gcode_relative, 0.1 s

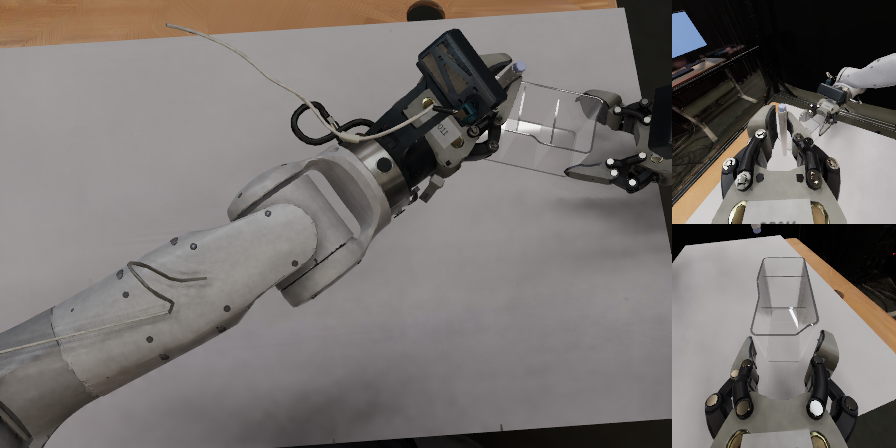R 470 -279 52, 30 92 -25, 95 -31 0, 66. L 465 -160 251, 56 -82 -10, -83 -54 -15, 12. Camera 167 19 921, 25 -2 -97, -8 -100 0

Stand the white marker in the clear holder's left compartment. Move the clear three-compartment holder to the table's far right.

T1 G91 G1 X0.8 Y0.8 Z0.7 A0.3 B-0.1 C-0.2 S44.8
T2 G91 G1 X2.3 Y-7.5 Z-1.7 A-0.7 B-0.4 C0.1 S0.0
